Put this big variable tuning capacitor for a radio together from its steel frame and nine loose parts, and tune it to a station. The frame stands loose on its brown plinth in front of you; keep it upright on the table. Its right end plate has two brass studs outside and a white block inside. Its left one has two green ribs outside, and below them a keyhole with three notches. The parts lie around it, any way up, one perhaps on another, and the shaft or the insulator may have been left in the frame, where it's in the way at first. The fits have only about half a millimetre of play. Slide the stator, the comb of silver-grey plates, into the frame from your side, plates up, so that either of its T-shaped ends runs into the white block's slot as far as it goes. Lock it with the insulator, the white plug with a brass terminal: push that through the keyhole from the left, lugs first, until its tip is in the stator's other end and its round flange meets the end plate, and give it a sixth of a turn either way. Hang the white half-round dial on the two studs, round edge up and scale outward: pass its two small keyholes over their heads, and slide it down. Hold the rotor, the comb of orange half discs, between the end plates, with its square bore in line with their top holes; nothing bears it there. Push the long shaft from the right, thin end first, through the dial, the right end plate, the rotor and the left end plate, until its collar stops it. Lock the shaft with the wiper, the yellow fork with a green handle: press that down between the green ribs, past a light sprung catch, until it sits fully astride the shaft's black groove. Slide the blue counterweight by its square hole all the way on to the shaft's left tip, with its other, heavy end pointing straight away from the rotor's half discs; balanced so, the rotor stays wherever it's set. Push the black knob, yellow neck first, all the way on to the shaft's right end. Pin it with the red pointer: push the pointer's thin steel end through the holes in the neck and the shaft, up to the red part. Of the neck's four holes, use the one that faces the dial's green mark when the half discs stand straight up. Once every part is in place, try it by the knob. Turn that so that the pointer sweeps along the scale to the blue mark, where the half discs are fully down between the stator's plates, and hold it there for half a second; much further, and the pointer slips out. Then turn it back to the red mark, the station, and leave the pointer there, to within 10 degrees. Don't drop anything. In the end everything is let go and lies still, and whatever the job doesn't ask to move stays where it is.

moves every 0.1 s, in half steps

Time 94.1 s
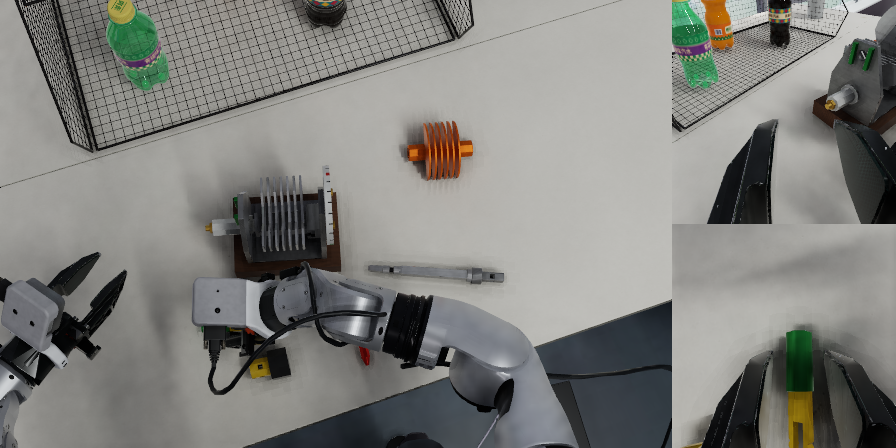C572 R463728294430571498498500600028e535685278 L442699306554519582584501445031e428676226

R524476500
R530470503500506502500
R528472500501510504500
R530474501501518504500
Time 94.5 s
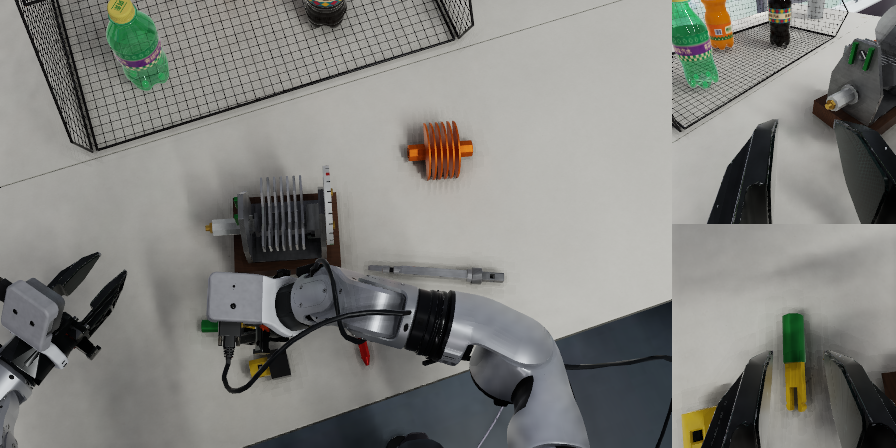C572 R468723294429571502501499600028e541685279 L442699306554519582584501445031e428676226

R536474504503522505500
R549470508507534509508
R561468514508544511508
R578466518512558516511
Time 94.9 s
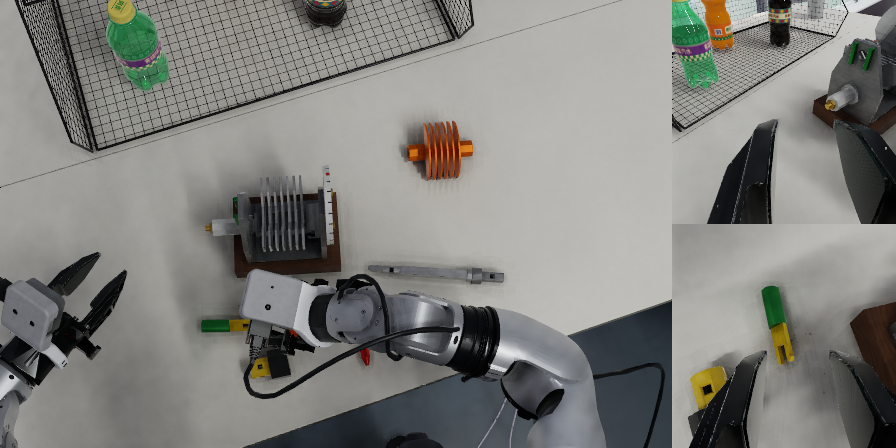C572 R476719296428568517519497598035e549688276 L442699306554519582584501445031e428676226

R587462526515568519507
R598466534519578519511
R599470538521580520508
R599476542521582520511
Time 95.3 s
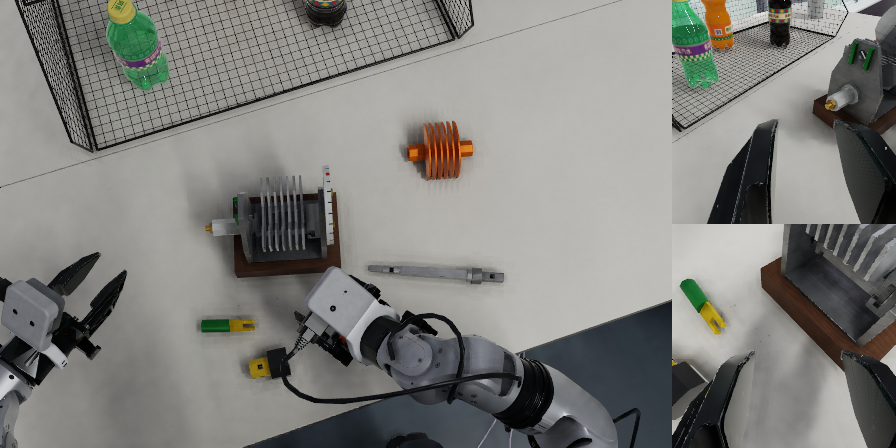C572 R492715301438558553560492579048e558699263 L442699306554519582584501445031e428676226

R593480541521582522508e506548414
R592484545521584522511e493542418
R596490548523584520508
R599496554522578516507
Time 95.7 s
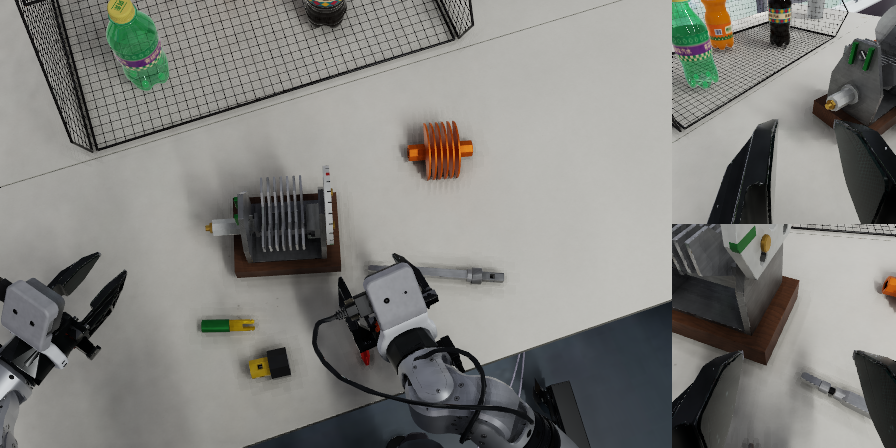C572 R510713310470542586594497534062e558706249 L442699306554519582584501445031e428676226

R600504556520574515500
R604518573511546508500
R608528588506522503500
R586536597
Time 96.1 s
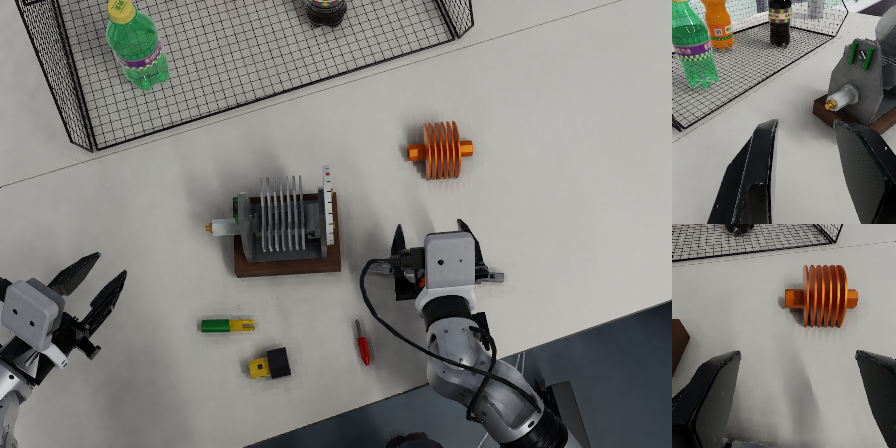C572 R527715324492534594600500508064e559706248 L442699306554519582584501445031e428676226

R558538594
R529538573
R518534553
R508524526
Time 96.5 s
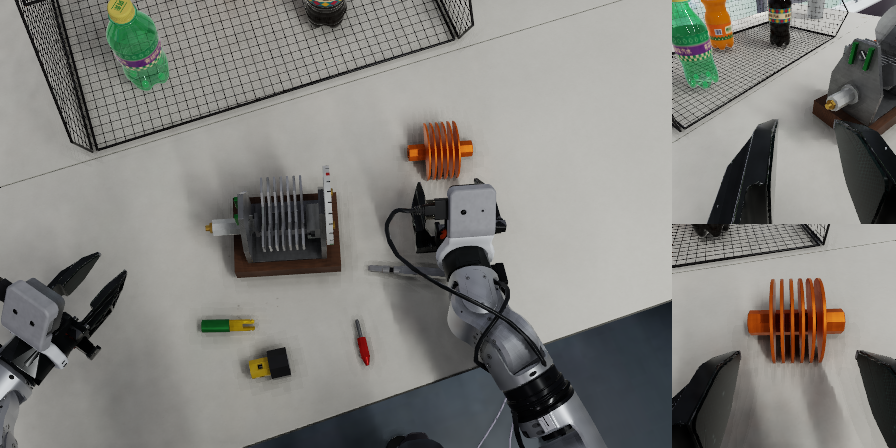C572 R532720337492535593600502508064e559704254 L442699306554519582584501445031e428676226

R503514507
R501508496
R499504496
R499504496
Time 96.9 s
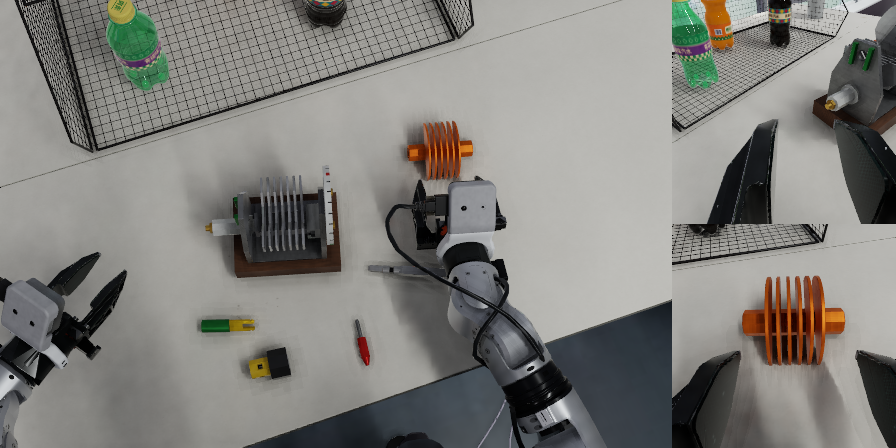C572 R533721337492536593600502507064e559704255 L442699306554519582584501445031e428676226

R499504496
R499504496
R498504498
hold
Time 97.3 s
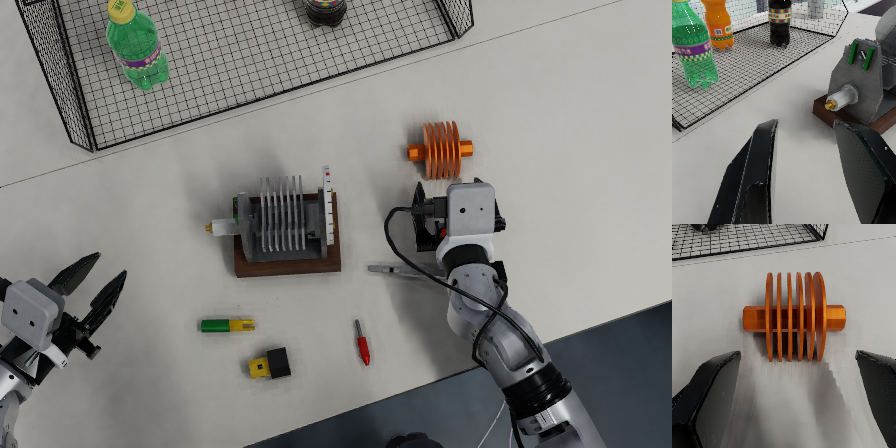C572 R533721337492536593600501508064e559704255 L442699306554519582584501445031e428676226

hold
hold
hold
R499492518502500498500
R497488534
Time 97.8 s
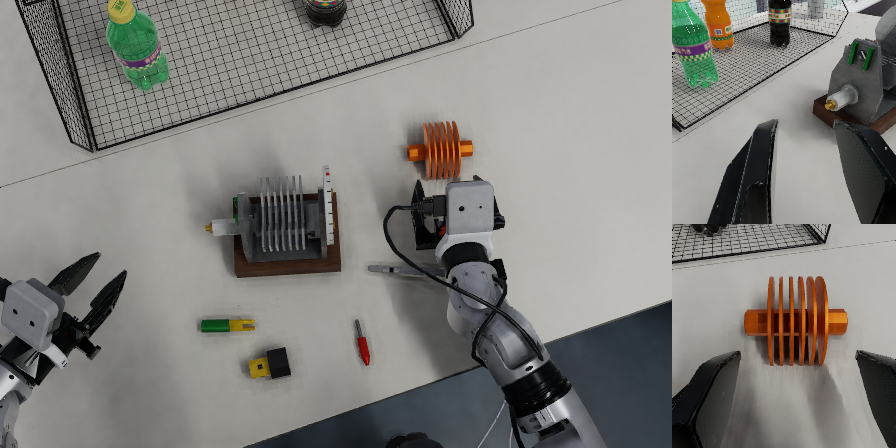C572 R532720339492535593600500508064e558703256 L442699306554519582584501445031e428676226

R499488534
R500502528
R500508524
R500508526
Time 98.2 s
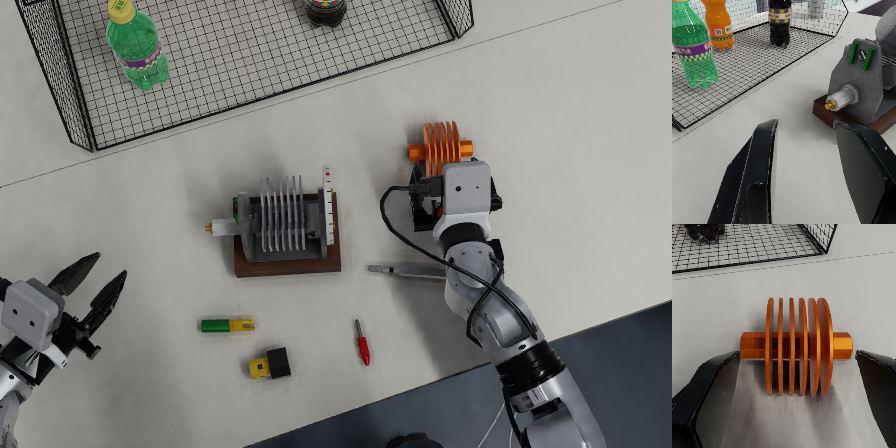C572 R532720344492535593600500509064e556702260 L442699306554519582584501445031e428676226

R499506522498500500500
R497504520
R497504518
R497504518
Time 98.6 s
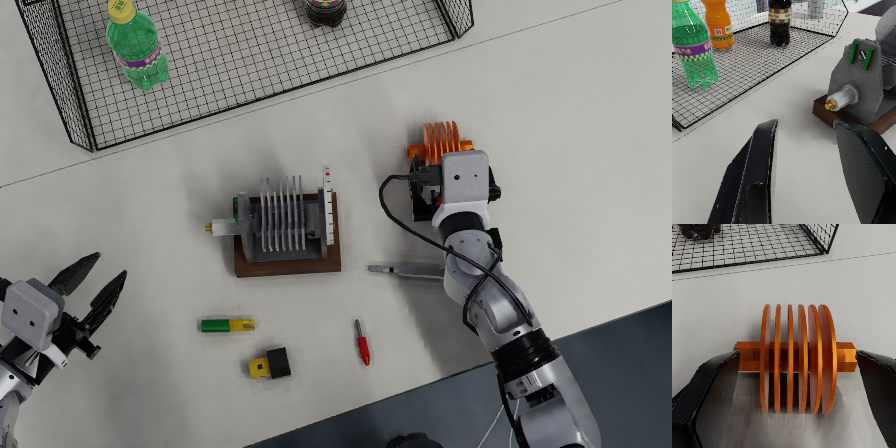C572 R532721346492536593600499509064e555701263 L442699306554519582584501445031e428676226

R497504518
R496502514
R497500508502500502460
R495498503502498502460
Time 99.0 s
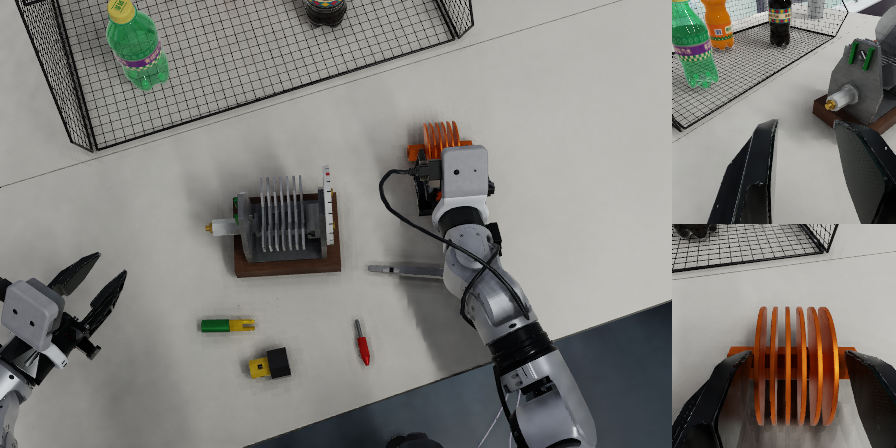C572 R532722348492536593600499509045e554700264 L442699306554519582584501445031e428676226

R495494503502498502460
R495496503500500500463
R498496502500500500463
R498498502500500500463
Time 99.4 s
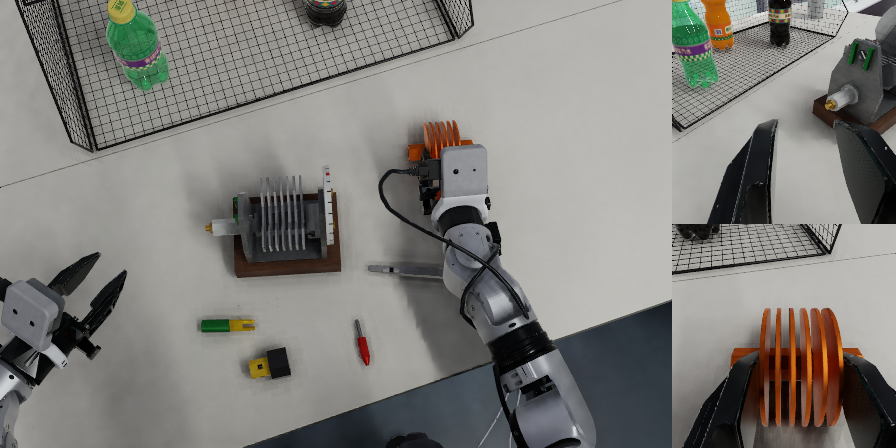C572 R532722348492536593600500509038e554700264 L442699306554519582584501445031e428676226

R496496501
R498496502
R498496502
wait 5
R500484500 L530492487509512506500
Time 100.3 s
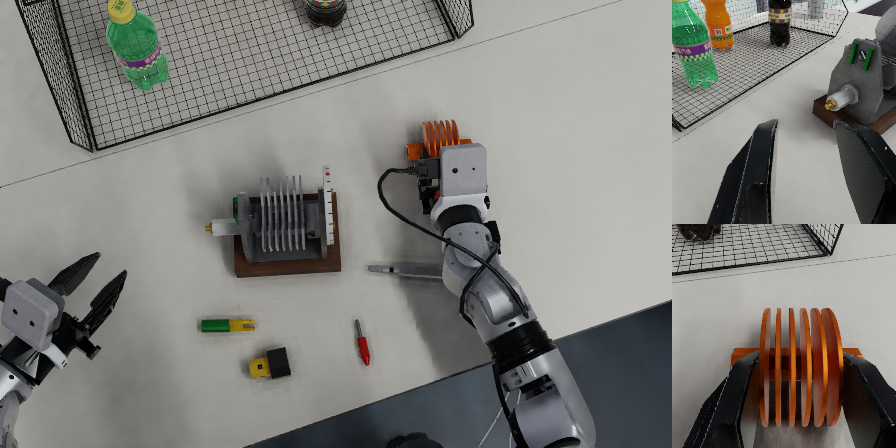C572 R531722349491536593600500509038e554700264 L442699306554519582584501445031e428676226

R500470500 L559486471517526509500
R497438493511490506490 L588474453535546520500
R496412487521482509490 L600464445548558528500
R483384469538466514490 L600464441557564535513
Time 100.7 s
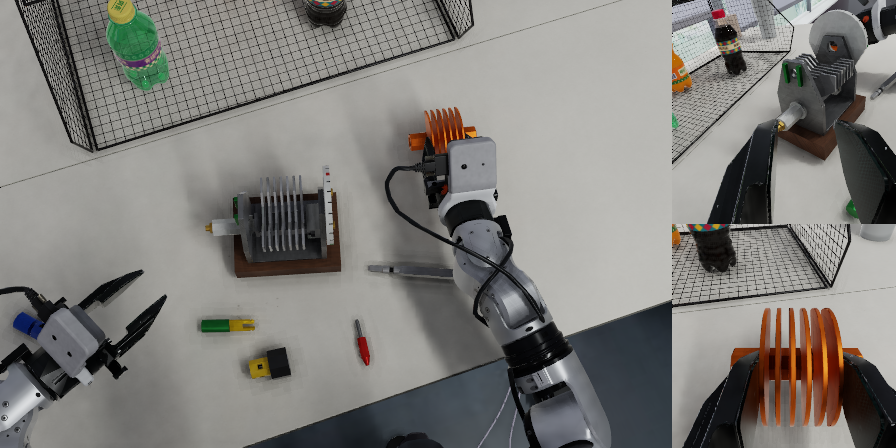C572 R531713348487530594599501514038e557699264 L453696299569513571569518430031e429676224

R467370452548454518490 L597470438559564538513
R459372439558444515490 L592478446560560542517
R452378430563438512490 L591480448562556546510
R453404424564436502490 L589488460560548546507
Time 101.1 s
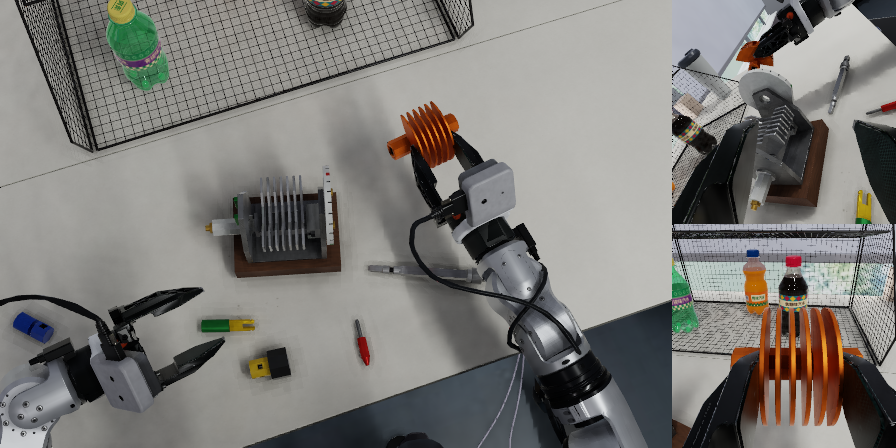C572 R523692337451496587587499549038e566699257 L472690289589513544528561426053e429679227

R456424420565436496490 L588494469556540543500
R458452418565438488490 L577502488541526533500
R461478417561440483490 L565508498529518523500
R457502414559440475490 L540508502512508512500
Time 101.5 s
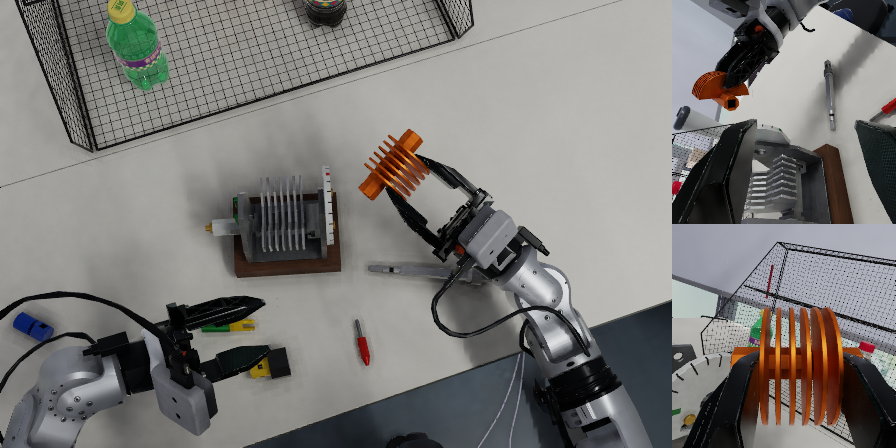C572 R514683323421472554561470574038e567699256 L484690288592520533503581441055e430681231

R455516412557442473490 L520508501503504505500
R454536410558444469490 L507506497
R452550407556446466490 L504502499
R452558407550450463490
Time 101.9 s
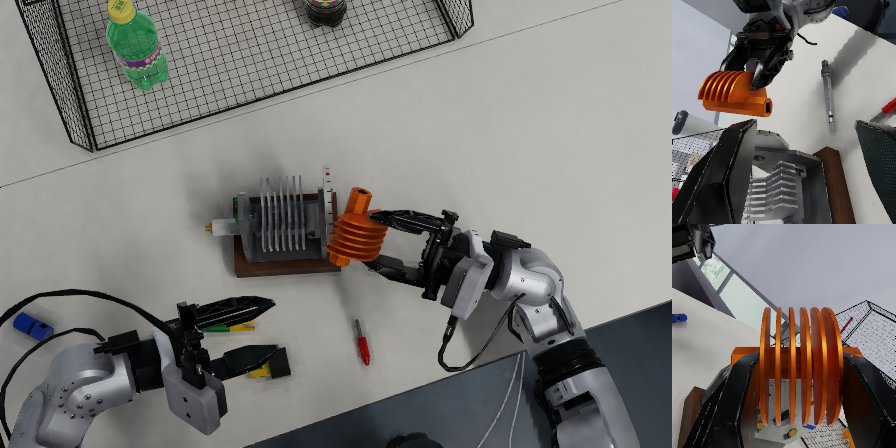C572 R504687306404476512525435572039e563699260 L485691288592522533501581442055e431682231

R454560408546456465490
R462548423535468471490
R468532436525476480490
R482516463512488488490
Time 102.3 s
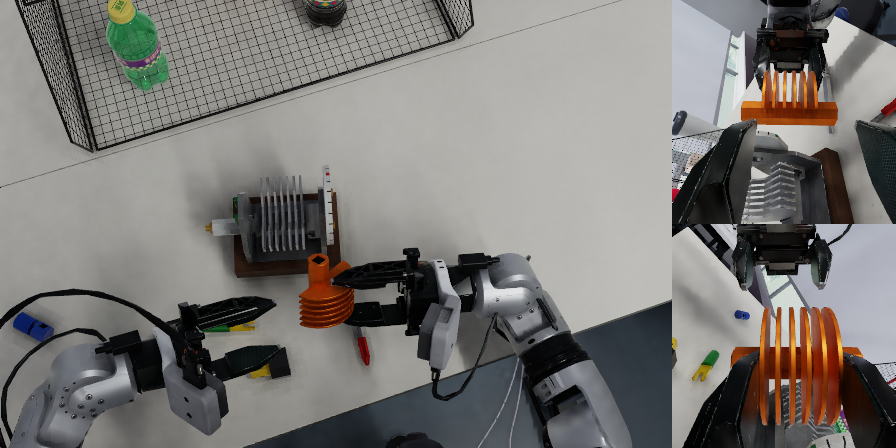C572 R497694293401493489499419558039e561699261 L485691287592522532502581441055e431682231

R495508483503496496490
R502504498
R503504505
R503502505
R503502505
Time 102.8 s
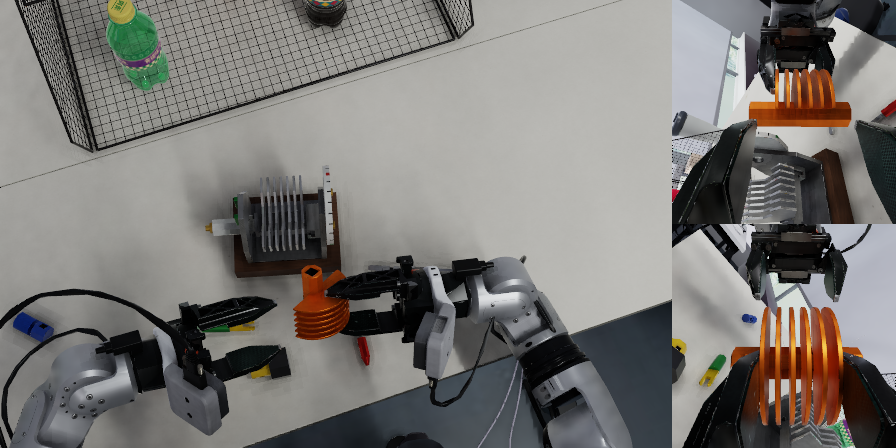C572 R496694292401494487497418557039e562699261 L486691287592522532502581441055e431682231

R503502505
R504500503
R504500503
hold
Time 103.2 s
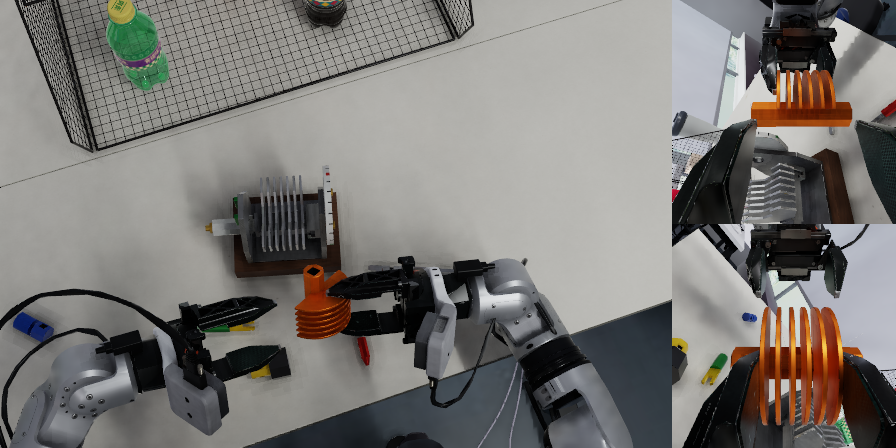C572 R497695292401494488498419558039e562699261 L486691287592521532502581442055e431682231

hold
hold
hold
L515504504
L527508506500500498500
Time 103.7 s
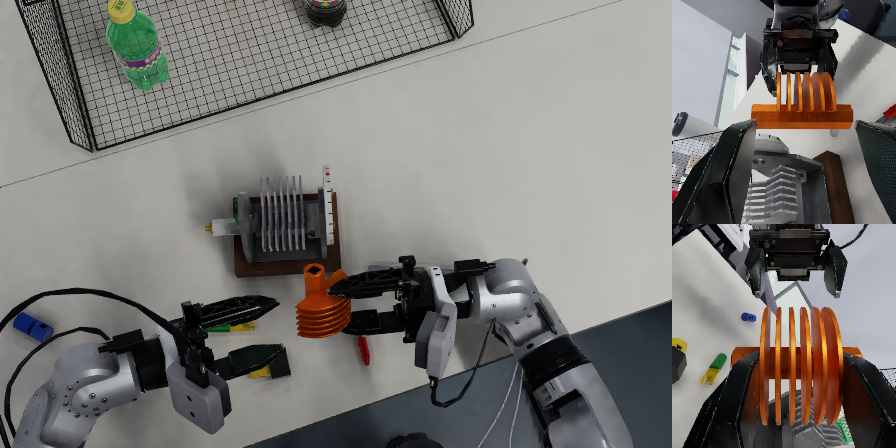C572 R497695292401494488498419559039e562699261 L487691288592521532502581442055e431682232

L533512507
L525512506500500498500
L519510507
L517508505
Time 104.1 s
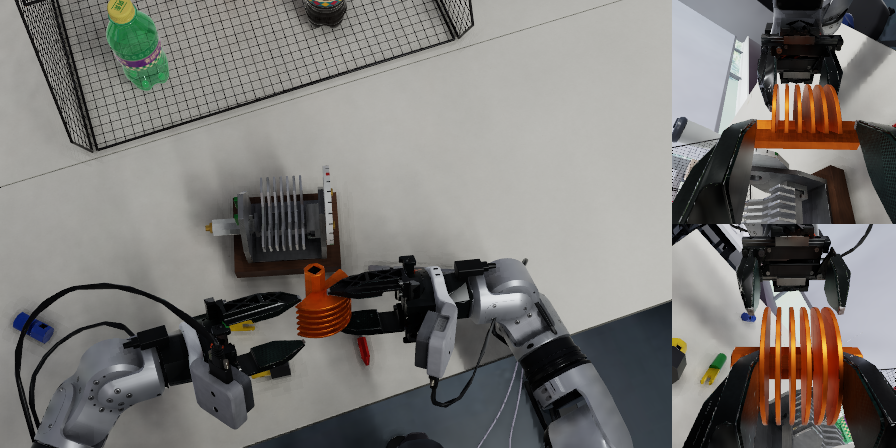C572 R497694292401494488498419558039e562699261 L492692289593519532504581442055e433685234

L515508506
L515506504
L515506504
L514506504
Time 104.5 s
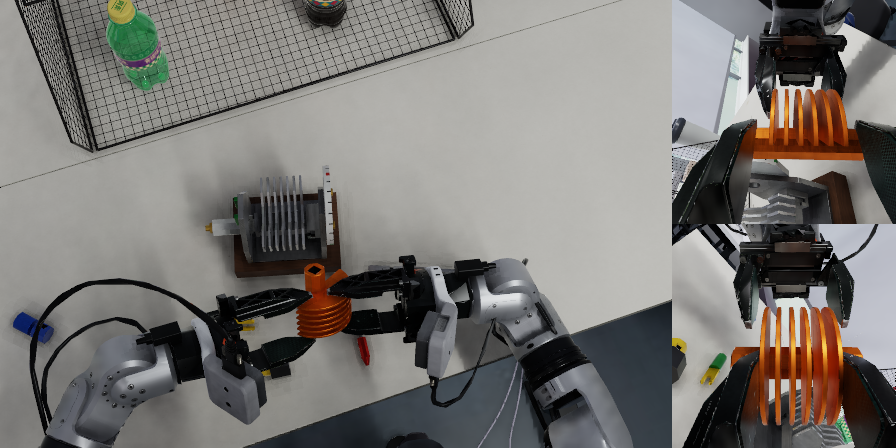C572 R497694292401494488498419558039e562699261 L494693290593519532504581442055e433686235

L510504504500500502460
L504504501500500502460
L502502498500500502460
L500502498500500502463
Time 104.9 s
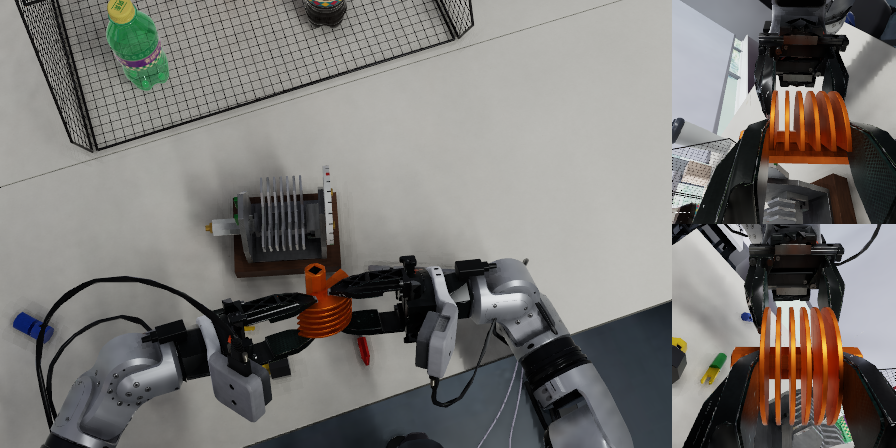C572 R497694292401494488498419558039e562699261 L495693291593519533503581442039e434687236

L500502498500500502463
L500502498500500500463
hold
hold
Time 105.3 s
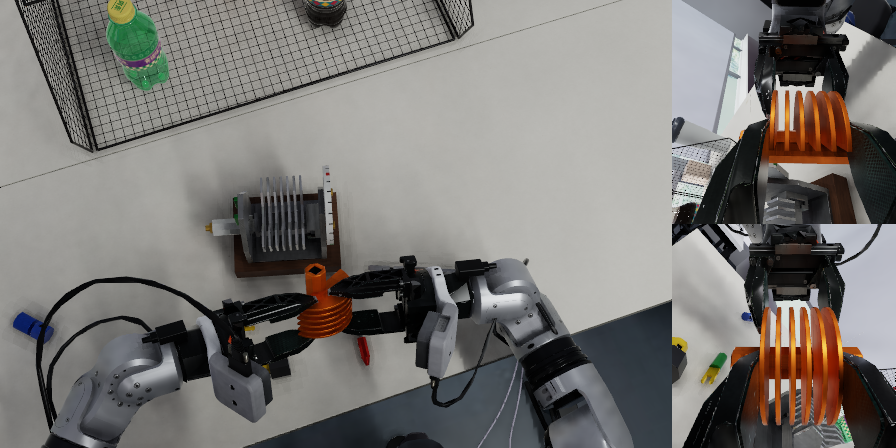C572 R497695292401494488498419558039e562699261 L495693290592519533504581442039e434687236

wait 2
R498500500500500500514
R498500500500500500514
R498500500500500500512
L500496502
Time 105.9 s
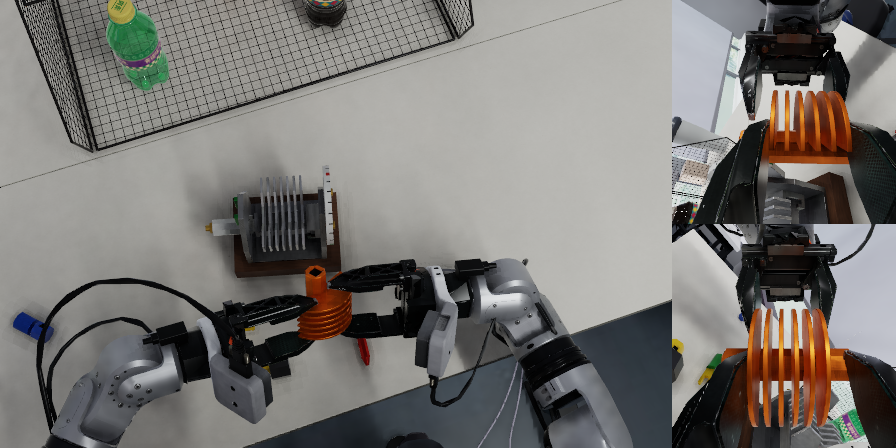C572 R497694292401493489499419559051e562699261 L495694290592520533503581441039e434687235

L500496502
L500496502
L500496502
R530504503 L499474516499490484490
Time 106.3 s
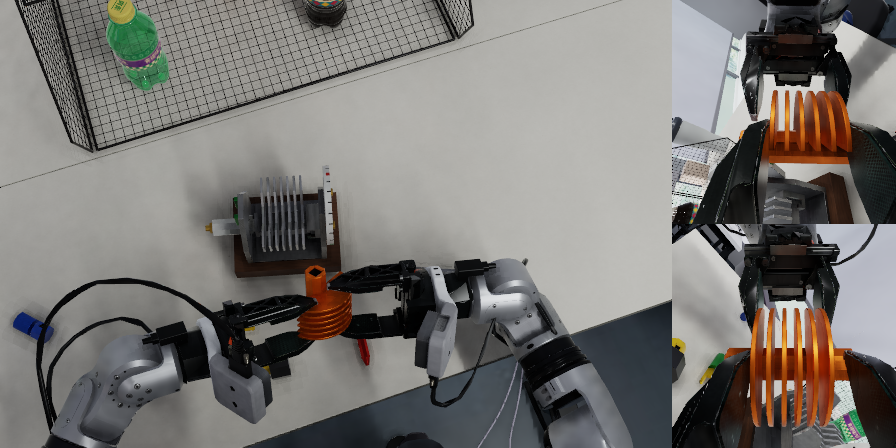C572 R497695292401494488498419558051e563698260 L495693290592519533504581441039e434687235

R562504508 L498452528499480469490
R606510521482512487500 L493424556494462450490
R632526525465522468500 L488400577494450436490
R641538530447532453494 L479398592489442431490
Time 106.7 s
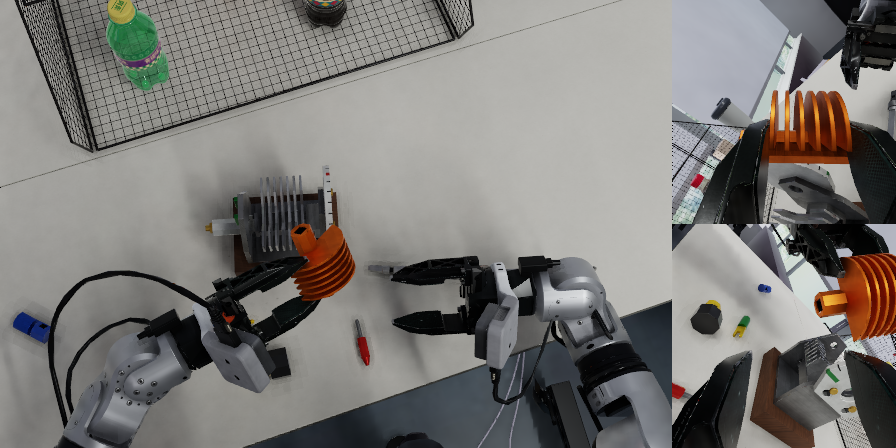C572 R516699295400508496492427568050e573692257 L494681300585494552540572443039e436690236

R630530537442534454494 L476416589482444434490
R621538539439538452490 L467434590478442436490
R619544541439540450493 L464452585473442439490
R613556542438542446491 L461478577466440444490
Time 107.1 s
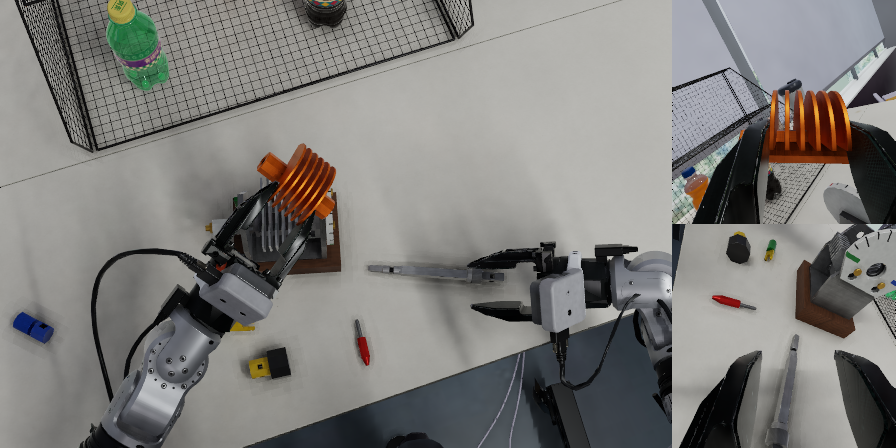C572 R537706301408539507489458590039e582680255 L490670315555474580581540457038e442695241

R609560542436544445494 L460496571460440447490
R585564536439542448500 L467524554452440456490
R572568530445538449500 L473542540449440462490
R540566516458528461500 L488564514447446475490e582528533
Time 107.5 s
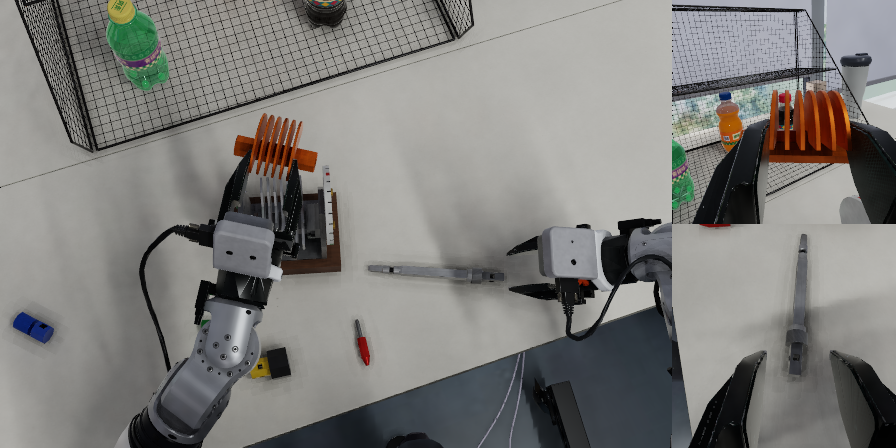C572 R547714307423564507499488599035e582675258 L485672324520486597598507480038e451699248

R517558509470522473500 L496572497448452484490e587526526
R508536503484514485500 L499568482458464497490
R508516503495508491500 L502558476469474505490
R511502506501504496500 L503544478483486507490
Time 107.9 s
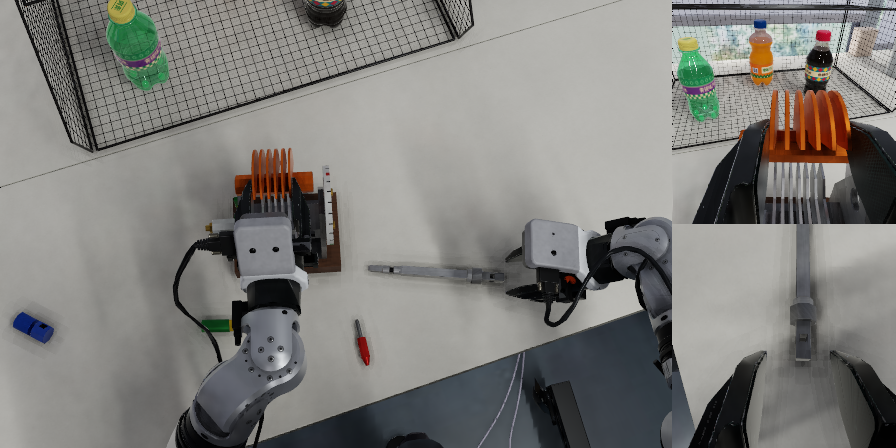C572 R548721307432573503506501600035e581676261 L484685322494515599600497506038e464703250

R509498506 L506538485493494505490
R511498506 L511520492
R511498506 L509502495
R509498506 L509494497
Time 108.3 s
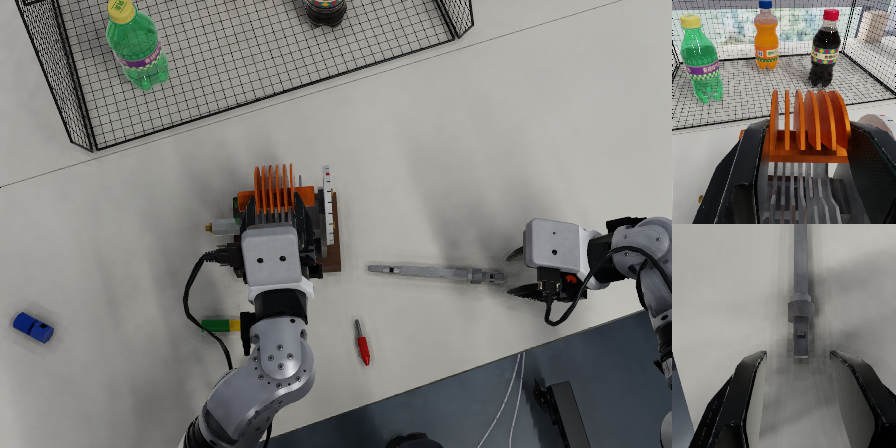C572 R549722307432573504507501600035e580676261 L484690321492518598600498509038e465705248

R506498503 L509494497
R504498503 L508494499
R504498503 L508494499
L506494499
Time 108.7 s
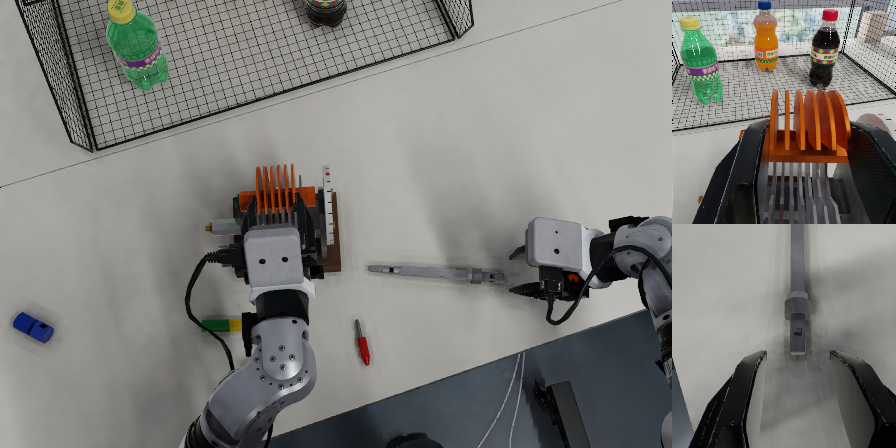C572 R549721308432573505508501600035e581676261 L484690321492517598600499508038e465705248

L504494499
L502496498
hold
hold
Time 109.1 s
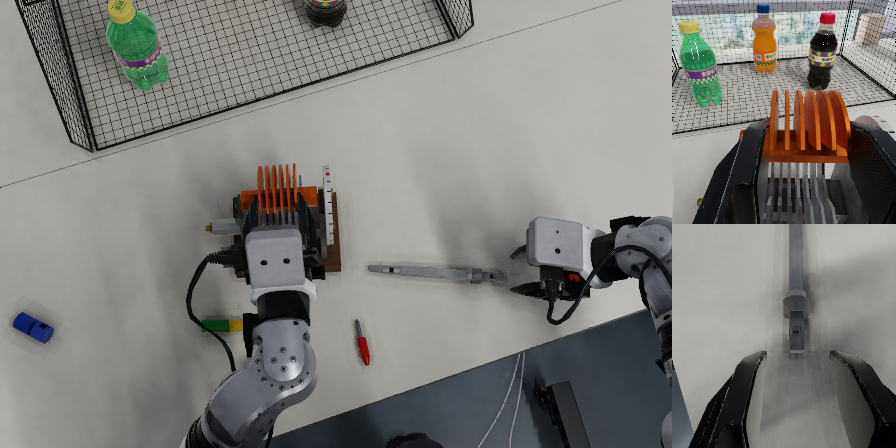C572 R550721308432574505508500600035e581676261 L485689321492516598600499508038e465705248

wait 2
L500500500498502502490
L502502500
L502506500
L500508500
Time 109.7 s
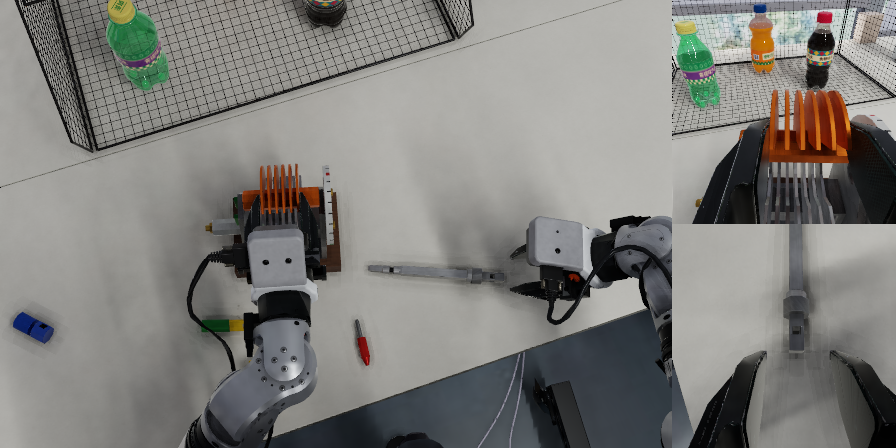C572 R550721308432574505508500600035e581676261 L485689321493516598600500507038e465705248

L498510500
L498510502
L498510502
L498510502
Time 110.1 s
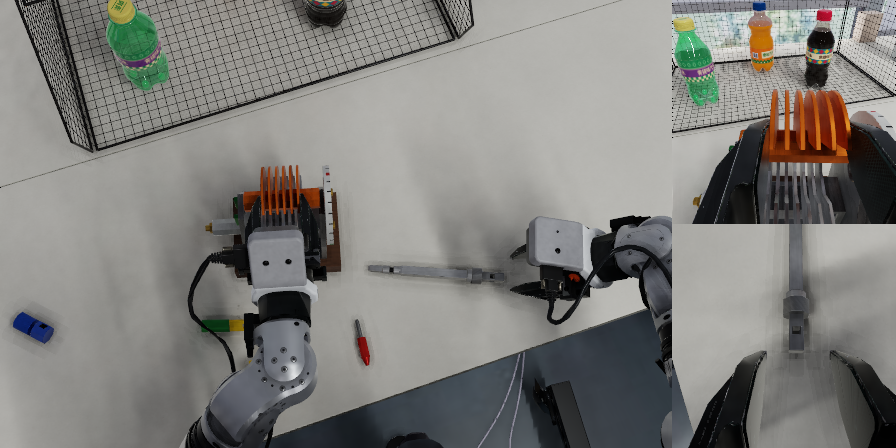C572 R550721308432574505508500600035e581676261 L485690321494516598600500506038e464705248

L498510500
L498506500
L498506500
L498506500
L498506500
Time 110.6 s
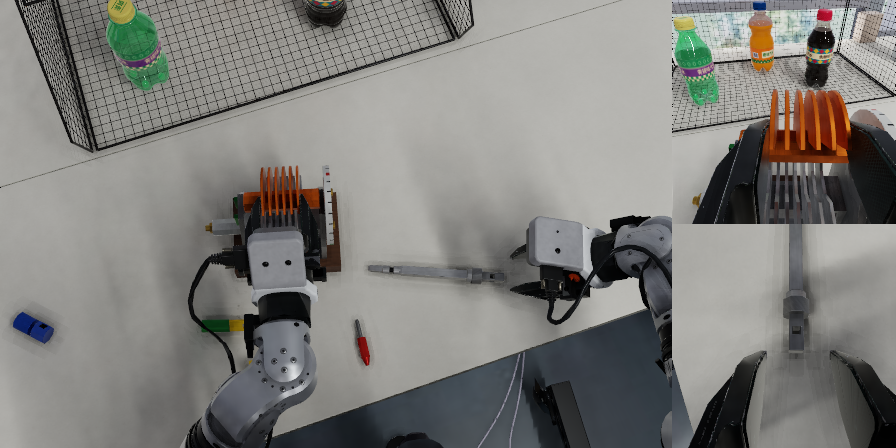C572 R550721308432574505508500600035e581676261 L485690321494516598600499507038e464705247

L498506500
L498504500
L498504500
L498504500
L498504500
L498504500
L498504500
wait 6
L498498500
L496492499
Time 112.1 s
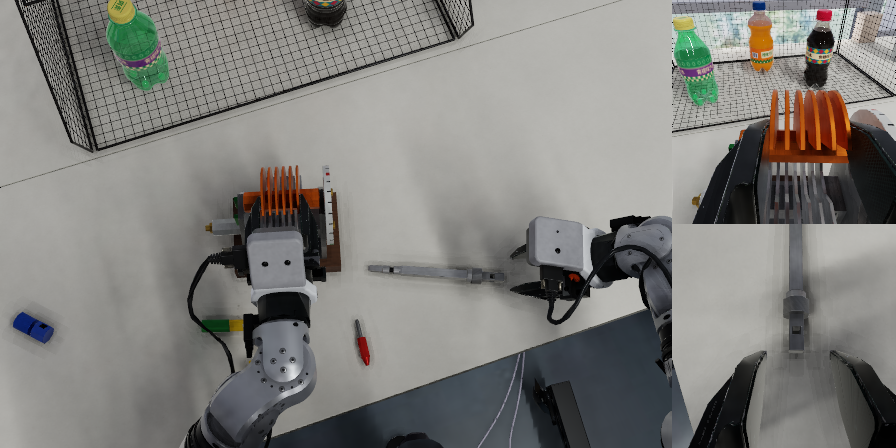C572 R550721308432574505508500600035e581676261 L485691321494517598600500506038e464705247

L494494499
L498494500
L498484502507500497490
L498484502507498497490
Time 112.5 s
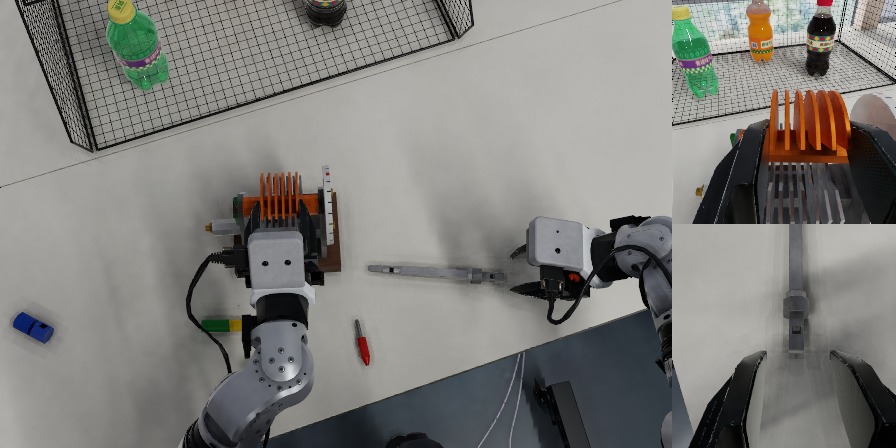C572 R550721308432574505508500600035e581676261 L485693320495520598600502505038e464705247

L498486502507498497490
L498486502509498497490
L497486504509498497490
L497484504509498497490
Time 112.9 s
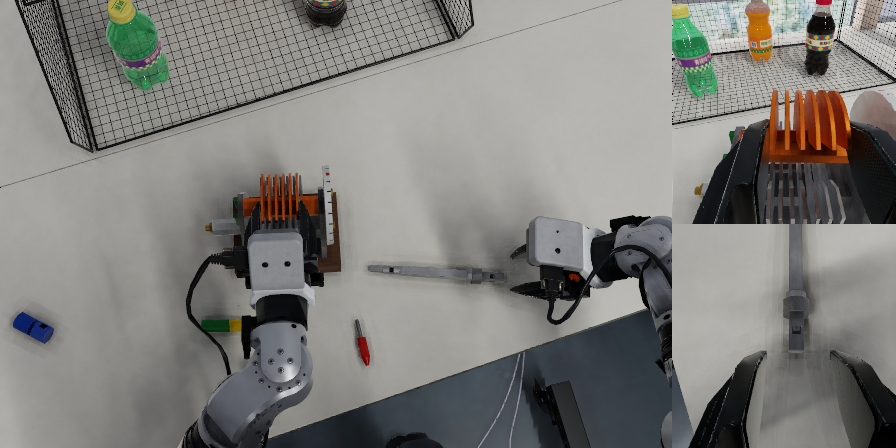C572 R550721308432574505508500600035e581676261 L485693320495520598600502505038e463705247

L497482504507498497490
L498482502507498497490
L498482502507498497490
L498482502507498497490
L498484502507498497490
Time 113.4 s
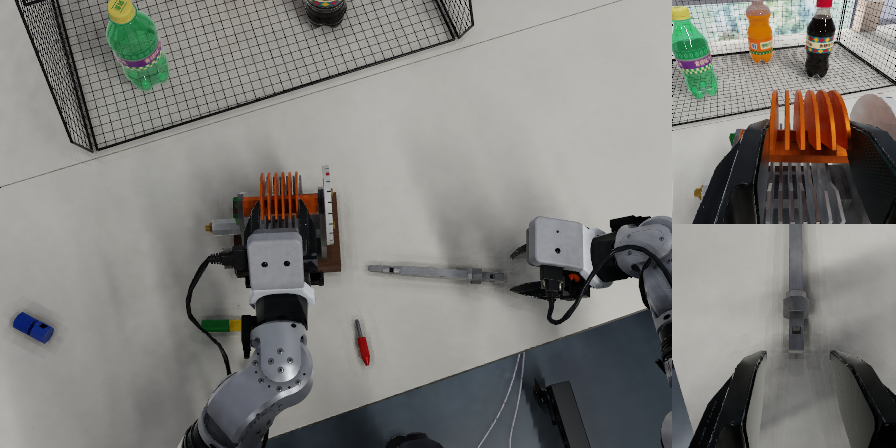C572 R550721308432574505508500600035e581676261 L485693320495519598600501505038e463705247

L500488502
L500492502
L500496502
hold
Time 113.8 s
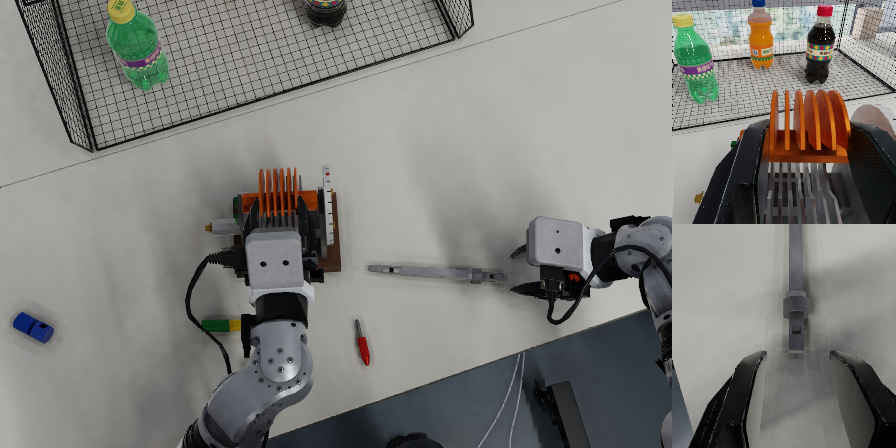C572 R550721308432574505508500600035e581676261 L485691321494517598600500506038e463705247

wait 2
L500508500
L500514500
L502520500
L502526498
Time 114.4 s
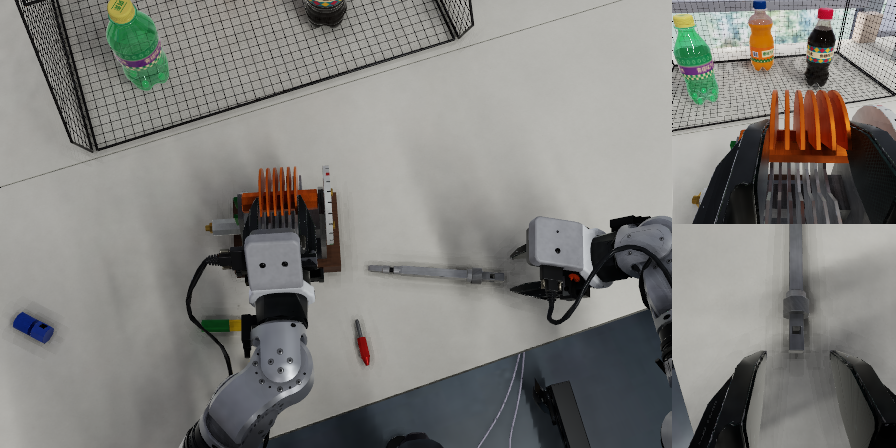C572 R550721308432574505508500600035e581676261 L485691321494516599600499506038e463706246

L502524498
L502522498
L502524498
L502522498
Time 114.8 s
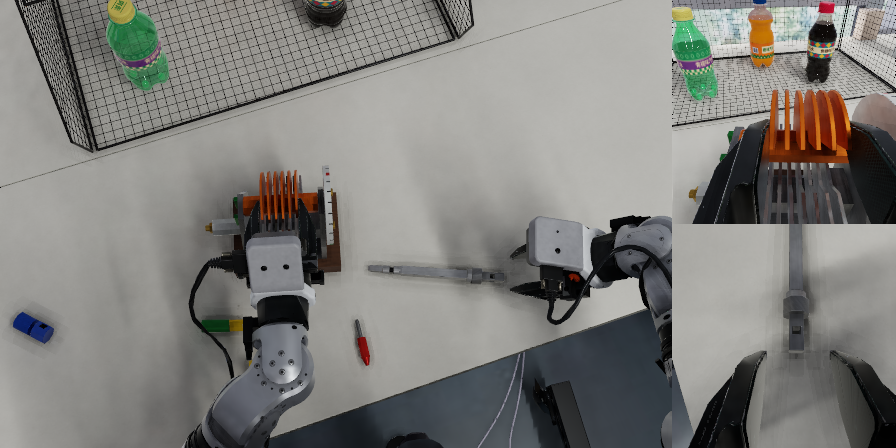C572 R550721308432574505508500600035e581676261 L485694321494516599600499506038e463706245

L502518498
L502512498
L502510498
L502510498
L502512498
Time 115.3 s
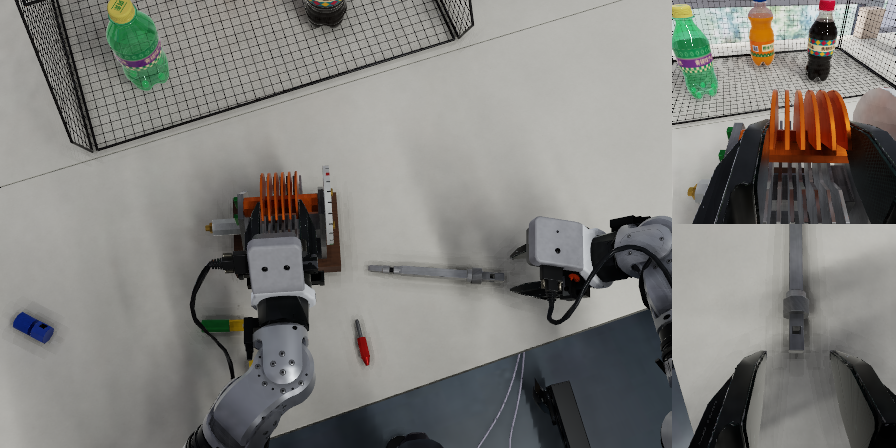C572 R550721308432574505508500600035e581676261 L485695321494516599600499506038e463706244

L502510498
L502506498
hold
hold
R498508500502500512500
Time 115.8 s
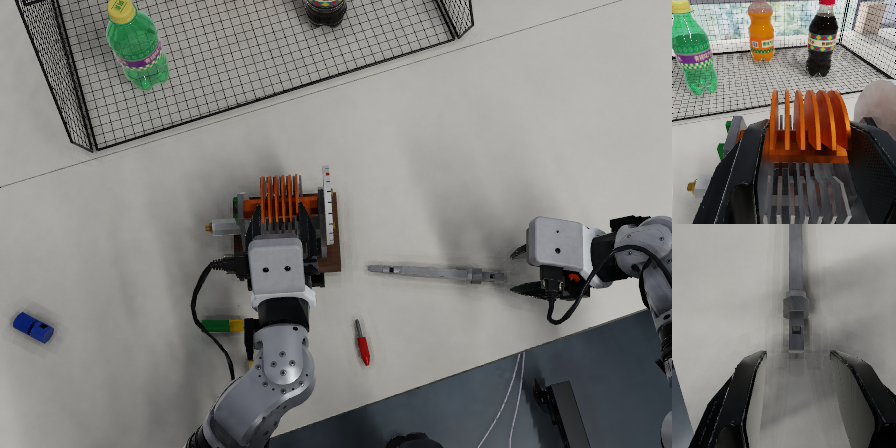C572 R549722308432573505508500600035e580677261 L485696321494517598600500506038e463706244

R498516500502500523500
R492518501504500537500
R489516502505502543500
R486514502505502531500
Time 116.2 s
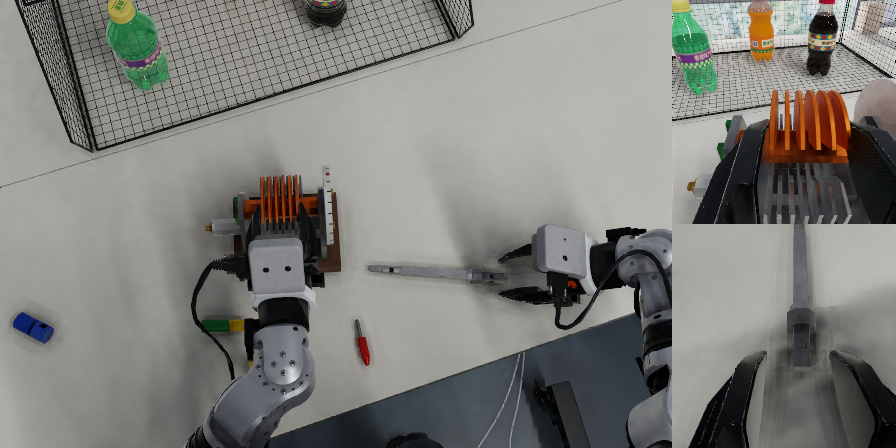C572 R547725308418557506507501600035e576683263 L485696321494517598600500506038e463706244

R489510502504502515500
R491506503
R486508502
R486510502500500502500
